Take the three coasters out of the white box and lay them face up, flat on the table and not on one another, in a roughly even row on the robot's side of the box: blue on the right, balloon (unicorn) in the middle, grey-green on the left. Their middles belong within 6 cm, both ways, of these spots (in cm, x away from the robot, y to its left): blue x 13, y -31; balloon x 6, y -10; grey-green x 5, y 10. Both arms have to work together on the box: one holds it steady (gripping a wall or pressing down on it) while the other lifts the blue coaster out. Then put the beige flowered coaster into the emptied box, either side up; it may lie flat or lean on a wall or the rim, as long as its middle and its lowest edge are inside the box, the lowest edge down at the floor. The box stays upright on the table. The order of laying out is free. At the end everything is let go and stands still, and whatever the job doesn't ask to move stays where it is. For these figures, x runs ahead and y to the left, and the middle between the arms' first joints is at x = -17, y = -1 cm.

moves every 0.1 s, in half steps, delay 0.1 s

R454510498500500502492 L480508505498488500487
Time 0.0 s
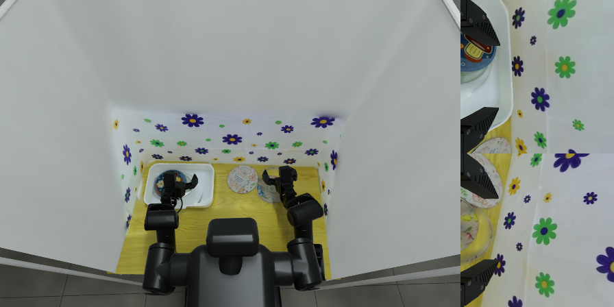C560 R554792401486553583598498517108e574792280 L437799396510555583599499488108e432797274

R406520495498498504492 L457514510496476500487
R374526491498496508485 L451518513496472500477
R376524493498496506489e462506502 L451516513496472500482
R376526491498496506485e472504506 L453518513496474500477e525500515
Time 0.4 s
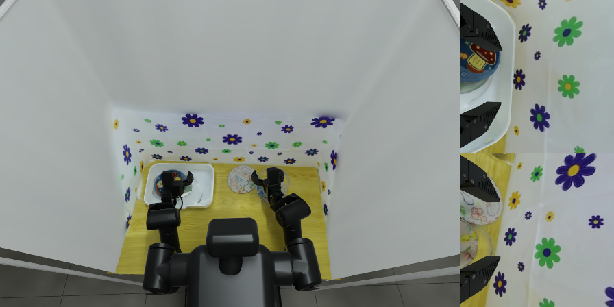C560 R537796401485554583599501517097e567793280 L429802398497557582600500504090e436797276

R380526494498496506489 L451516513498472500484e507500514
R376526491498496508485 L449516513496472500478
R378524491498496508489 L447518513496472502484
R388522488489490509485e475498527 L449516513496472502477
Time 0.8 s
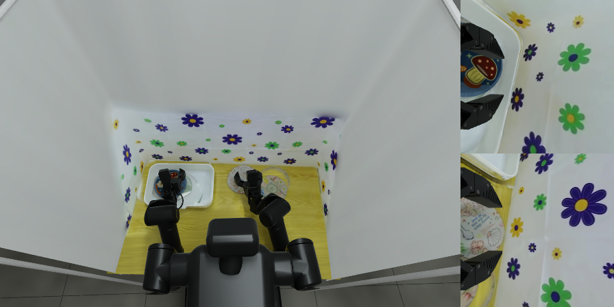C560 R514802399482554582598506518080e560794281 L419805401480559578597501525066e439797279

R436512491492492506489e502498530 L472512506498484500484e499498512
R488498503500498500493e519498521 L490502503500496498489e500500504
R464508496494494506500 L480508507498488500500
R462506496494494506490e499498520 L480510505498488500486e499498510
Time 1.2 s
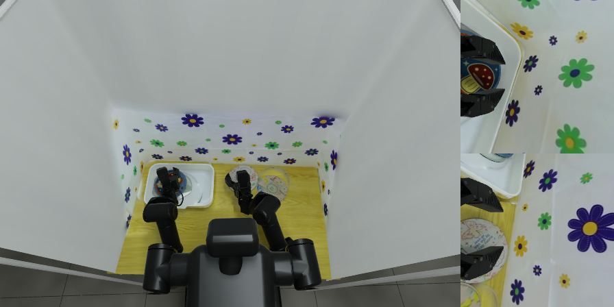C560 R501805397475558578597511522068e558793286 L412807402469560574593502537048e439797281

R480498499498498502491e513498519 L494504504500496498487e500500504
R476504495485488509493 L480506507498488500490
R474504493485486509500e500496528 L480508505498488500500e493498510
R472498498483486513500 L472510508498484500500
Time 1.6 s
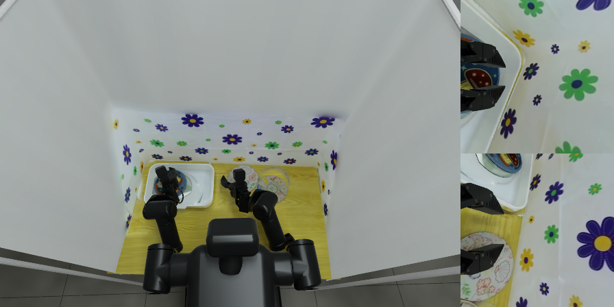C560 R494806395467562571594519528059e557793290 L409809403465561571590502543035e439797283

R480504495487490509490e506494528 L476508505498488500487e503498510
R474500495479484515490 L475512511498486500487
R482506493483486509492e508490536 L480506507500488500490e501498510
R478498501479486515500 L475512509498484500500
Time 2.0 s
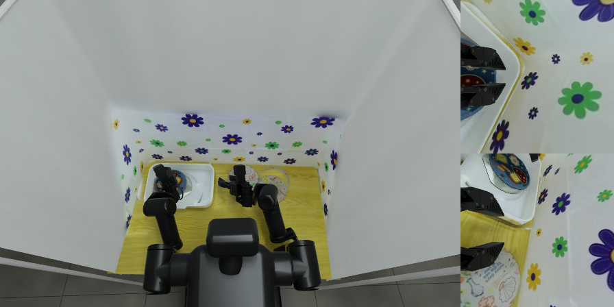C560 R489807393454567558588531534050e557791298 L403811404457562566585503552024e438796286

R461510482467476520490 L459514510496476500487
R457504486463474522490e500470576 L453518513496474500487
R476500497479486513489e527476554 L473510511498484500479e499496520
R494508502476498499494 L481514509498488498485
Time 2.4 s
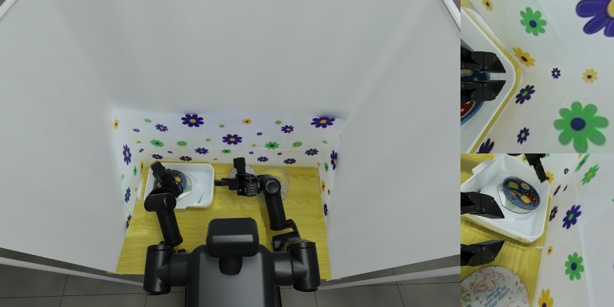C560 R481808389438570535578550539041e555787308 L396813406448563558577505564011e438795290

R481510483462500498500 L471518510498484500493
R475504485454508494500e489466557 L473526511498486500500
R487506487453516483500e503466554 L483532509500494500500
R495512486453518477500 L492534508e460500490
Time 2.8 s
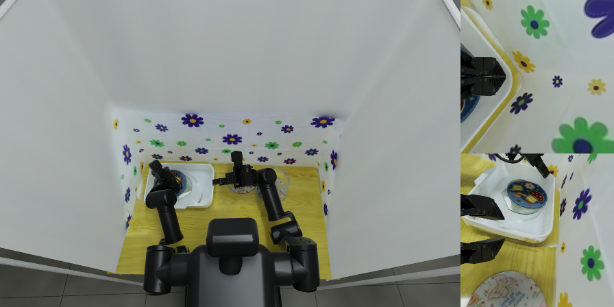C560 R479810386444581514582554516037e555781318 L391818408443563552570505571000e437795292

R493510484453518477500 L492538504e451500487
R490502491475510489500 L494526500
R508504504496502492500 L504512500
hold
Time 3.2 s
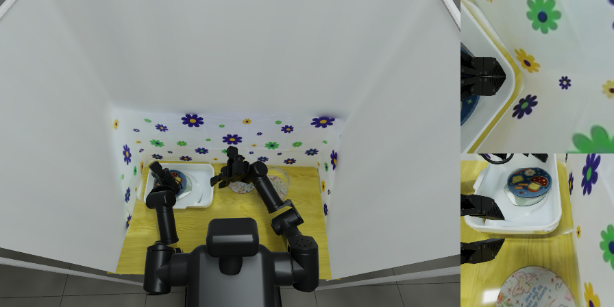C560 R477811384452588501588548499037e556775326 L389822408442563552570505571000e432795291

hold
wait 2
R494514502 L498508500
R486528503 L496518502
R480536501500498498500 L494524502498498500500
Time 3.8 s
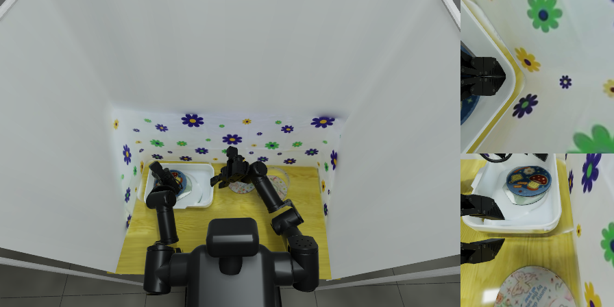C560 R476815385452588501588548499037e556775326 L389823409443563552570505571000e431795291

R478534501e517484519 L492524500e464496494
R486520501500498500492e529480522 L494520502e454496492
R506512504502498496492 L490522499
R502504500500498500484 L500522498
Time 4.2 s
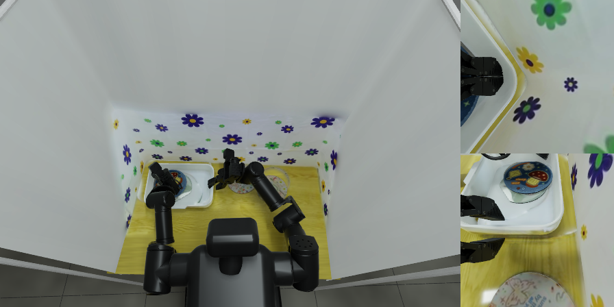C560 R473819385452588501588548500033e558773328 L388827409442563551569505572000e426794290

R498502500500500500484 L498516498
R500500500500500500484e527484515 L498514498e470494494
R500500500500500500487e533478520 L498514498e464494494
R508504502502500496492 L498510498
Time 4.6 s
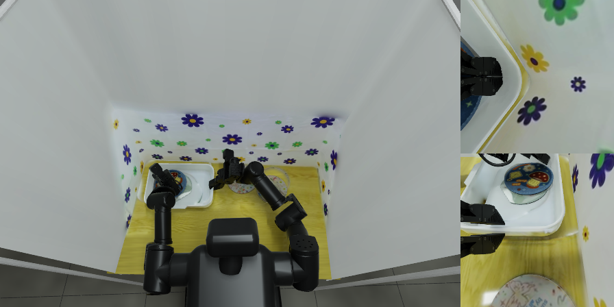C560 R473819385452588500588548500015e560771330 L388830410442563552570505572000e423794290

R502502500500500498494 L498508496
R500502498500500500494 L498508494
R500502498500500500495 L498508494
L498508494
